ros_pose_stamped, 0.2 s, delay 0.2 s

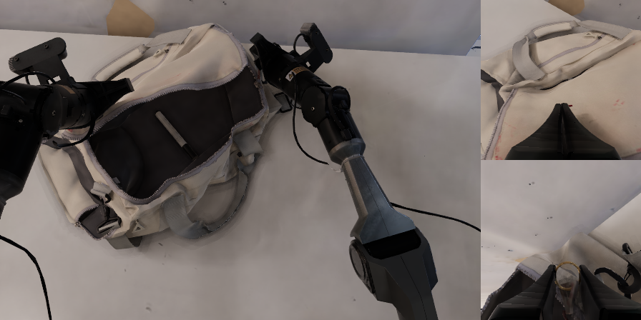R 655 2 124, 74 51 -45, -14 -53 -83, 23. L 456 256 238, 54 -2 -84, 34 -91 24, 0. Camera 84 -1 895, 41 3 -91, 8 -100 0
right_pose: {position: {x: 0.6551, y: 0.0018, z: 0.1236}, orientation: {x: -0.813, y: 0.250, z: -0.326, w: 0.413}}
right_gripper: {position: 0.0230}
left_pose: {position: {x: 0.4558, y: 0.2563, z: 0.2380}, orientation: {x: 0.939, y: 0.203, z: 0.270, w: 0.069}}
left_gripper: {position: 0.0000}

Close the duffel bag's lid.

right_pose: {position: {x: 0.6551, y: 0.0018, z: 0.1236}, orientation: {x: -0.813, y: 0.249, z: -0.326, w: 0.413}}
right_gripper: {position: 0.0000}
left_pose: {position: {x: 0.4386, y: 0.2311, z: 0.2372}, orientation: {x: 0.943, y: 0.164, z: 0.275, w: 0.088}}
